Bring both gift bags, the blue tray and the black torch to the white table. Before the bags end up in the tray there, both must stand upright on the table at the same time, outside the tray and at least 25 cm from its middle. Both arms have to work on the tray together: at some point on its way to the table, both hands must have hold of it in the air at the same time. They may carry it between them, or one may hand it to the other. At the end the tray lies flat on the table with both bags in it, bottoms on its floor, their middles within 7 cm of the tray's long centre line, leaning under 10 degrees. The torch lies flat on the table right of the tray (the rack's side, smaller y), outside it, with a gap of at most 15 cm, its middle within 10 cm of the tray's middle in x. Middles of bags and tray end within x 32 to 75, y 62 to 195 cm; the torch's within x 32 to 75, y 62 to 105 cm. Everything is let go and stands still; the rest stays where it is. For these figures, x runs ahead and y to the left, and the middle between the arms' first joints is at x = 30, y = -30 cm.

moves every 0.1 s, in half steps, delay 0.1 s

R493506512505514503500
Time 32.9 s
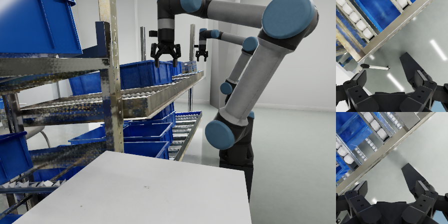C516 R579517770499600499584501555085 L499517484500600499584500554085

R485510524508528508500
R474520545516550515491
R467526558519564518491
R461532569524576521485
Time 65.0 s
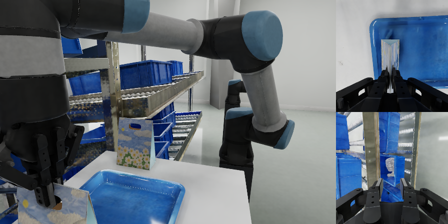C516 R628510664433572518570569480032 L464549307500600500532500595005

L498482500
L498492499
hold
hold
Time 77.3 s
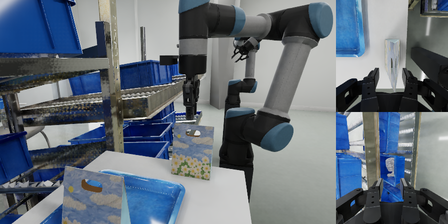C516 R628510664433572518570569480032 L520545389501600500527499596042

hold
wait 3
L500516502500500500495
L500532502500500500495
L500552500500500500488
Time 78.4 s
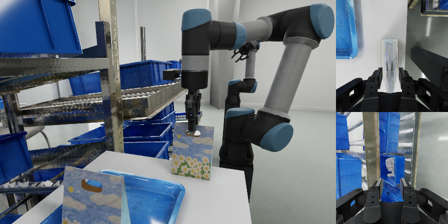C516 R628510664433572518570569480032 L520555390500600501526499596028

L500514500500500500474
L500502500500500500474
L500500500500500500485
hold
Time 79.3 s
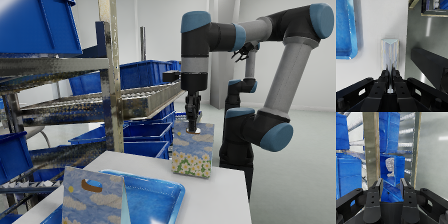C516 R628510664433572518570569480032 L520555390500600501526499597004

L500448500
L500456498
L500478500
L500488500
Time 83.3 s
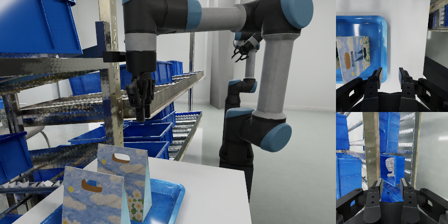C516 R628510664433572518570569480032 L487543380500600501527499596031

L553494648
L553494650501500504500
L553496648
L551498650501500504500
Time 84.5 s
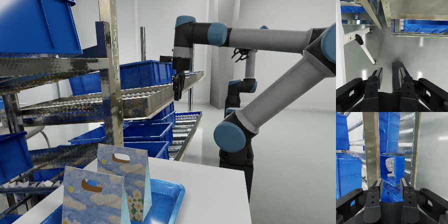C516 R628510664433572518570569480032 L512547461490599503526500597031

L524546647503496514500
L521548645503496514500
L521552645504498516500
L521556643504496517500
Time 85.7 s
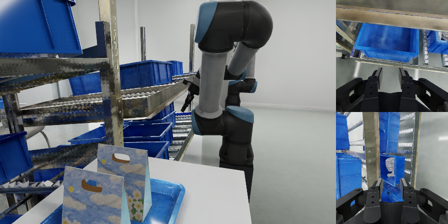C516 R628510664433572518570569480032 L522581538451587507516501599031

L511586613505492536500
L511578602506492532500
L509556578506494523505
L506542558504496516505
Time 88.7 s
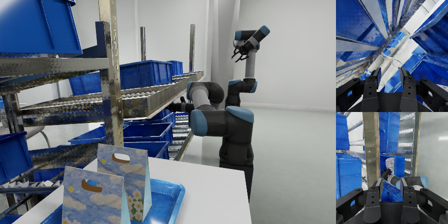C516 R628510664433572518570569480032 L486604663408502539527575560035

L352476526511496512500
L342474512509502512500
L336480495502512510500
L338484486502518508500
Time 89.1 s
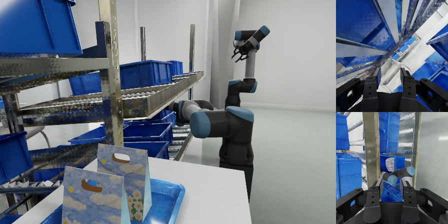C516 R628510664433572518570569480032 L460599668408492537521572566035

L339494474498526509500
L342494467502530508500
L346504451498538511500
L350508442498542511500
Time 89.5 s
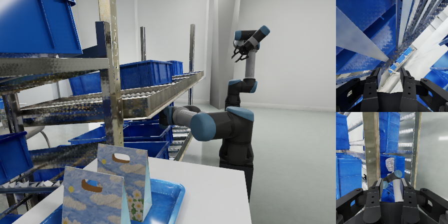C516 R628510664433572518570569480032 L431597663415487552527573563035

L362516423493550512500
L371514412493552512500
L396524394487554514500
L412520384485552516500
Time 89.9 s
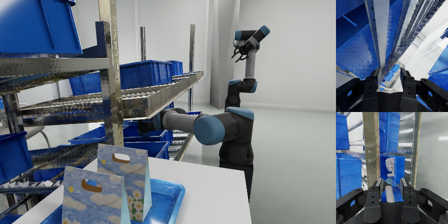C516 R628510664433572518570569480032 L406600649436484575539578549035

L434534374479548515500
L444534374477544514500
L462552378477538514500
L471556382479534513500
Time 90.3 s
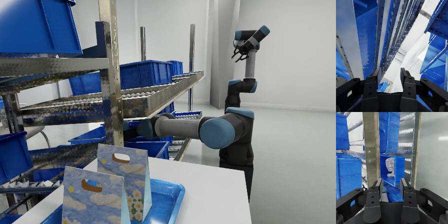C516 R628510664433572518570569480032 L394606627463491592543586526035

L487572396485522514500
L496586408486512512500
L507600428490502511500
L512604439490498509500
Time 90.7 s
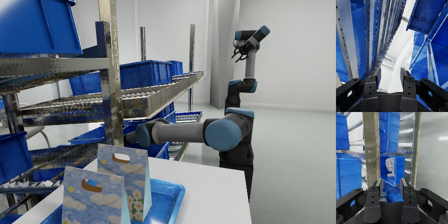C516 R628510664433572518570569480032 L392619609476498597539591512035

L517600453491494506500
L520602456491492504500
L520596462490492502500
L518592465490492500500
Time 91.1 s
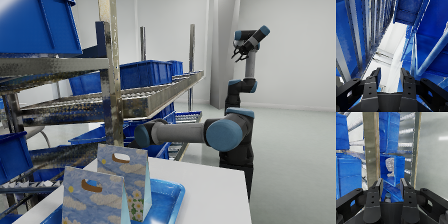C516 R628510664433572518570569480032 L395639600472503596535594508035

L517594467487492497500
L515596468484490494500
L513594468483490490500
L509586471483490488500
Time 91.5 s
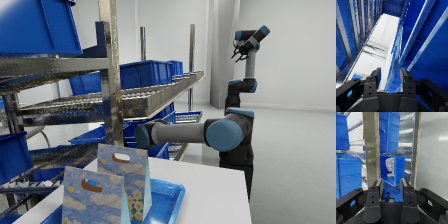C516 R628510664433572518570569480032 L398655595467511594537593502035

L506578474482490486500
L502574475480490484500
L502570475479492482500
L502568475481492482500
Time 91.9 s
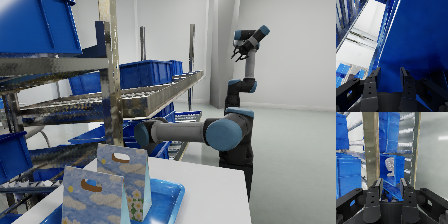C516 R628510664433572518570569480032 L399670589463525589546589494035

L503562477481492482500
L502560475481492482500
L504554476482494484500
L506552476484494483500
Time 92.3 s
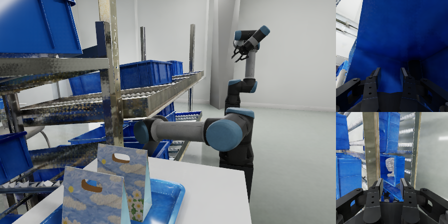C516 R628510664433572518570569480032 L400682585463540584556581486035

L506544476485494487500
L505538478486496487500
L503520487492498494500
L499504496
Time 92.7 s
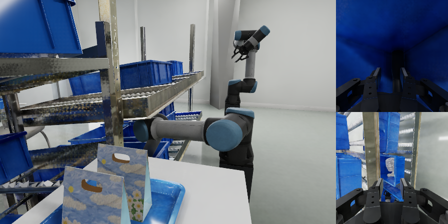C516 R628510664433572518570569480032 L402691581464551578564575480035

L498494500
L498494500
L498494500
L498494500
L498496500
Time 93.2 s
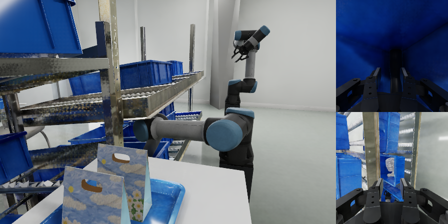C516 R628510664433572518570569480032 L402691580464552578564574480035

hold
hold
L497510503498500492500
L495522505495500487500
L493530506494500483500
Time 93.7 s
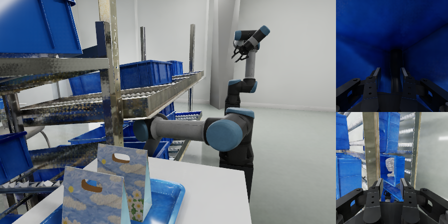C516 R628510664433572518570569480032 L401692581465553578566573480035

L495532505494500483500
L495528503497500486500
L494526501497500488500
L494524499498500492500
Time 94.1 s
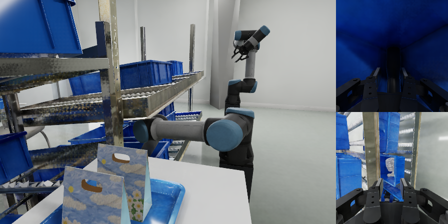C516 R628510664433572518570569480032 L399695582470558576572566477035

L494524499496500493500
L498520499
L500518498
L501514498500500498493
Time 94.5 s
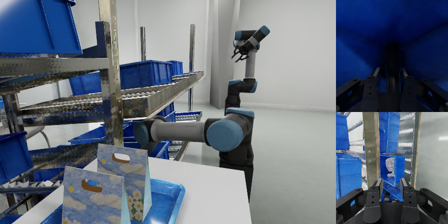C516 R628510664433572518570569480032 L398697583472560575574563476035

L503512497500500498493
L505512497500500498494
L505510495
L503510497500500498472
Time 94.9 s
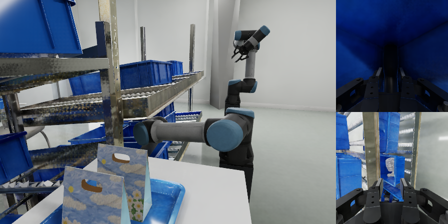C516 R628510664433572518570569480032 L398698582473560575574563476029

L503508497500500498472
L502506500500500500472
L504508499500500500476
L511498495501500504476
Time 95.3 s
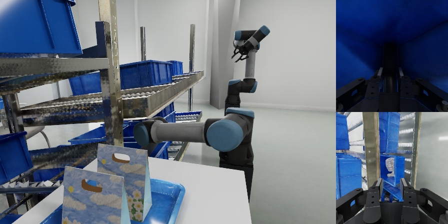C516 R628510664433572518570569480032 L397698582472560575574563477024

L517488494501500506476
L521476493503500512490
L518468498506500517490
L514464499507500519490
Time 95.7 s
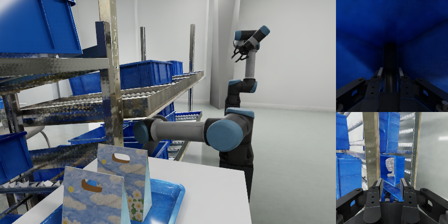C516 R628510664433572518570569480032 L400696581470558576571567478024

L512462499507500519490
L506474501503500512490
L501484504501500506490
L497490505
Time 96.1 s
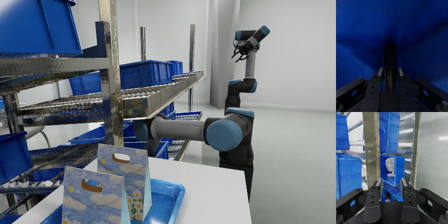C516 R628510664433572518570569480032 L403692580465552577565574480024

L497490505
L499490504
L497492505
L499494502
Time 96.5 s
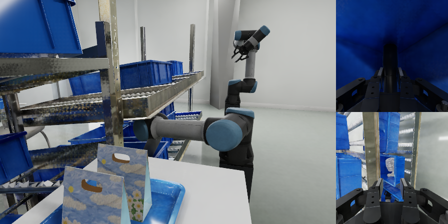C516 R628510664433572518570569480032 L402692580465552578565574480024

L499496502
hold
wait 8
L496484501510494498490
L494470501517490496490
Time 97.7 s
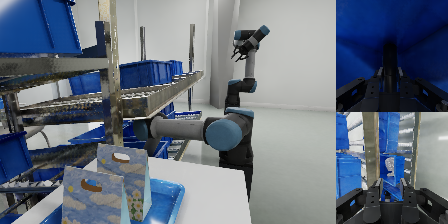C516 R628510664433572518570569480032 L402691581464552578564574480024

L492456500525486492490
L495458497527484491490
L497454497530484488490
L497452497532484488490
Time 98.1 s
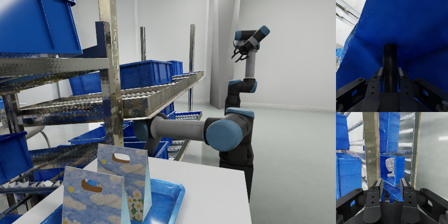C516 R628510664433572518570569480032 L401681581458539582569573500024

L500448498534486488490
L501446498536488487490
L503440503540490486490
L506436507542492486490
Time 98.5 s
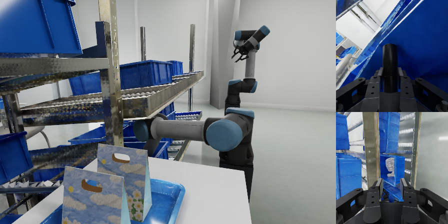C516 R628510664433572518570569480032 L400669582454523586573565521024

L506424517544496485490
L510416524546502487490
L510406539542512488490
L511404545539518490490
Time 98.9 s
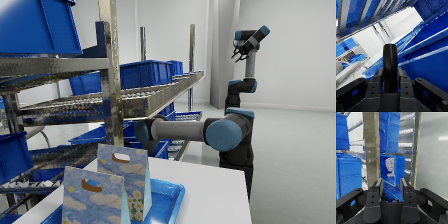C516 R628510664433572518570569480032 L400654586454504589577553537024

L505396552529526491490
L503392555521532495490
L497388565508536498490
L494386569499536502490
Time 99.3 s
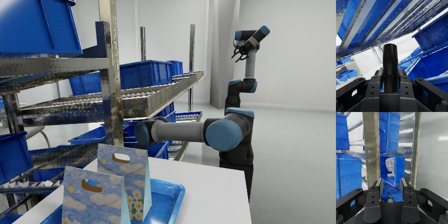C516 R628510664433572518570569480032 L401633596470489595584543532023

L496392592491528506490
L500394609488520511490
L515426636490500517490
L526450650493486520490
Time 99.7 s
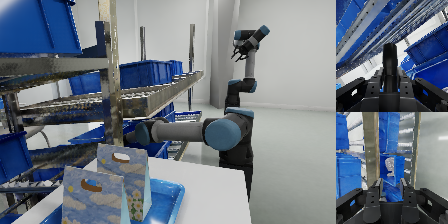C516 R628510664433572518570569480032 L400612614485492599586549516023

L541474661497468521490
L546476662499462521490
L559486656498454517490
L569484654498450515490
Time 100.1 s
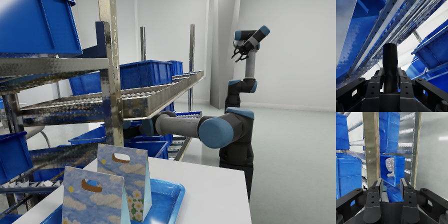C516 R628510664433572518570569480032 L407605642468492594574560530023

L590494639494442510490
L604490629492440508490
L628500601486438503490
L642496585486438501490
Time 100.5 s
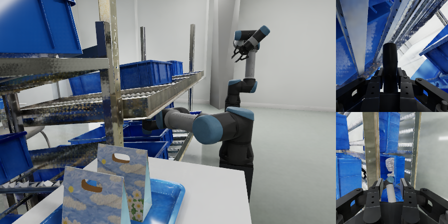C516 R628510664433572518570569480032 L423602668438492578555566551023

L659510554485442498490
L665508536485448498490
L668528506481458497490
L669528492481462498490
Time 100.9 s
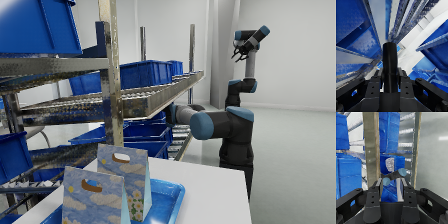C516 R628510664433572518570569480032 L456604678413500549534572560024

L654532466476476496490
L641526453474484494490
L618524428469496491490
L608516420469502491490
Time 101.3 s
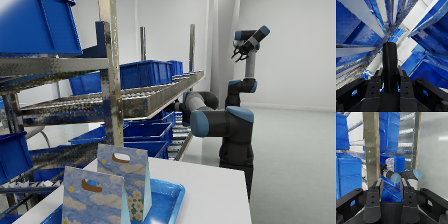C516 R628510664433572518570569480032 L479609671408508538529580553024

L600514395466508486490
L601510383465512484490
L596506363464514480490
L593504358464516478490
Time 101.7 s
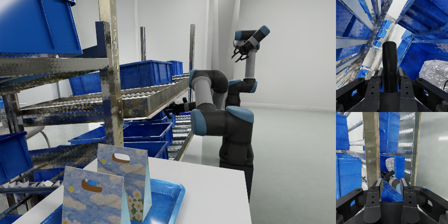C516 R628510664433572518570569480032 L498611652411524538538586533024

L584498348465514474490
L577496345469512473490
L568488339472510470490
L561486339472508468490
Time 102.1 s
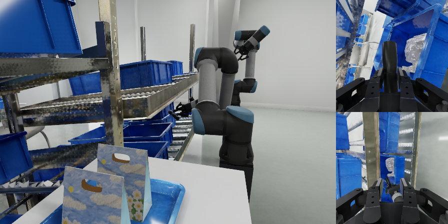C516 R628510664433572518570569480032 L515610621421549538555583508025

L555480336474506463490
L548476334476504463490
L537470332480502460490
L531468332480498460490
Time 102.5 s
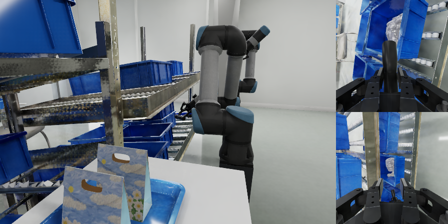C516 R628510664433572518570569480032 L523606595435568532571570496025

L520464330483494457490
L514462330486492458490
L503458328490490457490
L497460330490488459490
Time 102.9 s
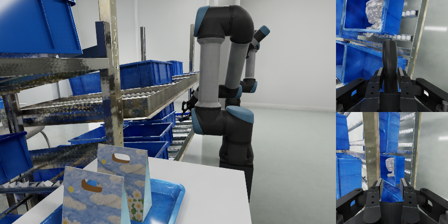C516 R628510664433572518570569480032 L527599564454586523587548492025

L487458328494482460490
L481460330497480462490
L473460332500476465490
L469462333501474469490
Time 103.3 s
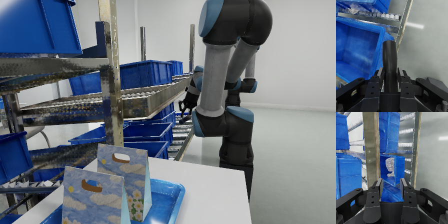C516 R628510664433572518570569480032 L524590530478596516597522502025

L463466334504468474490
L461468332507466478490
L459472333509462485490
L457474333510460489490
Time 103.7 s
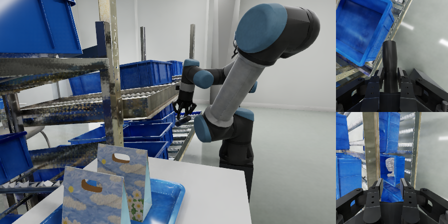C516 R628510664433572518570569480032 L517584504487598516597509520025

L455476334511456495490
L455476334512454497490
L455474334513452503490
L455474334512452507490
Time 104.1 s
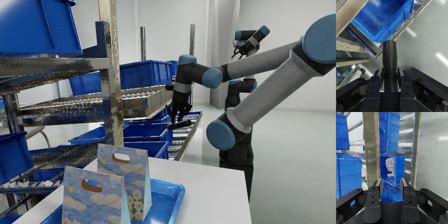C516 R628510664433572518570569480032 L509579474485597520588505547025

L455476334513450511490
L455478334513450511490
L458480352513456511490
L461482367511462512490
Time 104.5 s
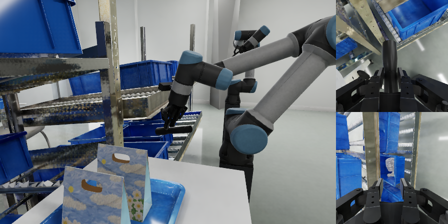C516 R628510664433572518570569480032 L501574444472594521569505572025

L472488404509472510490
L482494426506478507490
L492500467503490503490
L497502486
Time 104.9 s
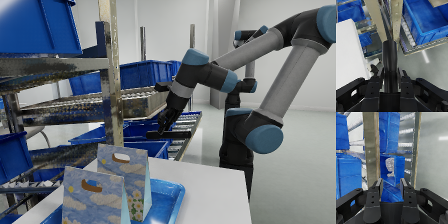C516 R628510664433572518570569480032 L496572427462591519556505583025

hold
hold
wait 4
L495502481502496501490
L490504461505490505490
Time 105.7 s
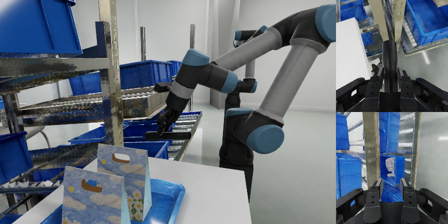C516 R628510664433572518570569480032 L496572426462590520555505583025

L482506428509482510490
L478506411510476514490
L471506392512474516490
L470508388512472516490
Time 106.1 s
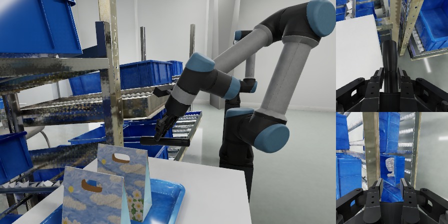C516 R628510664433572518570569480032 L492573411452586519543504590025

L473512398512476514490
L478514411509478512490
L485518438506484509490
L489522455503488505490
